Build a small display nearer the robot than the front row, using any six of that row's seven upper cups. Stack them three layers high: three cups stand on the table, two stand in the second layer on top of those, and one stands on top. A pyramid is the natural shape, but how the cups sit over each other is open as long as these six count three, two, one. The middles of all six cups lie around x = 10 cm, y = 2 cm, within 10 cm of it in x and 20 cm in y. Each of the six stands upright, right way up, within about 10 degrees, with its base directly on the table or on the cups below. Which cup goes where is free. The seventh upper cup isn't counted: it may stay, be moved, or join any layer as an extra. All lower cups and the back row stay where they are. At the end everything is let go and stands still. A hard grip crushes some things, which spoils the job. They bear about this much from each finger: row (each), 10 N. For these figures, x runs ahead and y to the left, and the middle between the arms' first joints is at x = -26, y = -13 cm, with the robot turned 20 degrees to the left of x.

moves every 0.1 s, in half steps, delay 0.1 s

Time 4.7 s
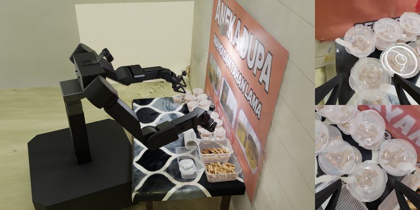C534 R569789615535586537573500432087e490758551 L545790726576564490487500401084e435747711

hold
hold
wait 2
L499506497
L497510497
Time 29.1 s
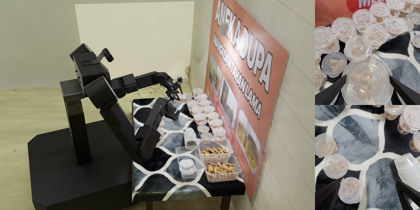C534 R517781634526586543586499449093e480764542 L532782687568566467458497409063e423764699

R631488544497510501500 L401484425500524494500
R627500549498512504500 L399494425502524494500
R618514550500512506500 L404504427502522496500
R615518547500512504500 L408512428502522496500
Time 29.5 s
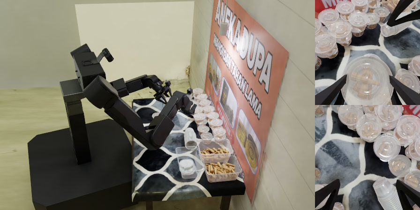C534 R543777644530586542583498444093e494753554 L512781671563564456443498418063e409772695

R597534533498512506500 L422522438501520498500
R578544527498508506500 L434530450501516498500
R541554517498506506500 L461538473501510498500
R517556507498504506500 L478546491
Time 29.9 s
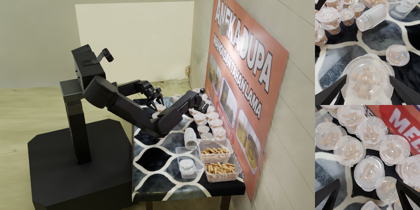C534 R561783650532586540579499439093e501746565 L499786658558563448433500425063e398775692

R501542507 L490538504
R498530506 L491532507
R494514509 L493522506
R494506509 L493514506
